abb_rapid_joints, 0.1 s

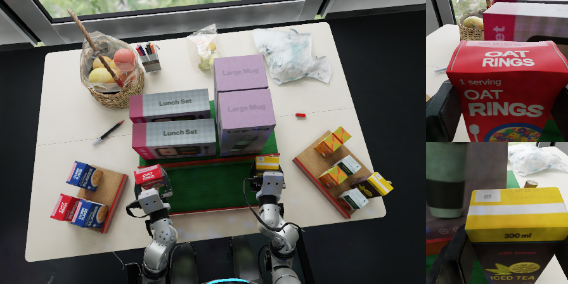R joints -28 -10 -8 -46 49 79 -51, 340 -154 170, 95 -14 -29, -14 -99 1, 59. L joints -22 15 2 -50 -35 63 46, 334 180 180, 97 23 -13, 23 -97 -1, 66. Camera 177 5 926, 31 -1 -95, -9 -100 -1
T_ROB_R: MoveAbsJ [-28.5,-9.6,-8.2,-45.6,49.4,79.4,-51.3], vmax, fine, tool0;
T_ROB_R: g_MoveTo 58.9;
T_ROB_L: MoveAbsJ [-21.7,14.8,2.1,-49.5,-34.8,62.9,46.2], vmax, fine, tool0;
T_ROB_L: g_MoveTo 65.8;

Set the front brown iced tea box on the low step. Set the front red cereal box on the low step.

T_ROB_R: MoveAbsJ [-26.1,-8.8,1.6,-43.2,45.5,72.2,-51.6], vmax, fine, tool0;
T_ROB_R: g_MoveTo 43.0;
T_ROB_L: MoveAbsJ [-18.8,16.3,-7.4,-45.1,-32.3,53.2,44.8], vmax, fine, tool0;
T_ROB_L: g_MoveTo 52.0;
